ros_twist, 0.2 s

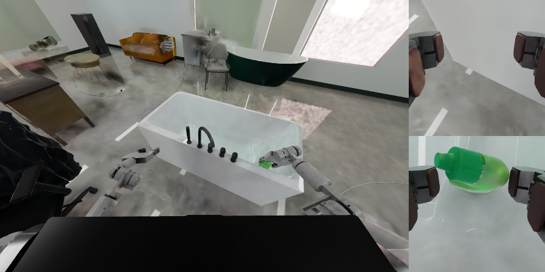R 632 -566 173, 34 -8 -94, -42 -91 -7, 101. L 680 437 328, 76 2 -65, 1 -100 -1, 102. Base. Camera 58 0 1199, 66 0 -75, -1 -100 0

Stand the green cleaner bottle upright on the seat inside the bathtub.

right_twist: {linear: {x: -0.002, y: -0.008, z: 0.223}, angular: {x: -0.02, y: 0.00, z: 0.01}}
right_gripper: {position: 0.101}
left_twist: {linear: {x: 0.000, y: 0.000, z: 0.000}, angular: {x: 0.00, y: 0.00, z: 0.00}}
left_gripper: {position: 0.102}
cmd_vel: {linear: {x: 0.000, y: 0.000}, angular: {z: 0.00}}
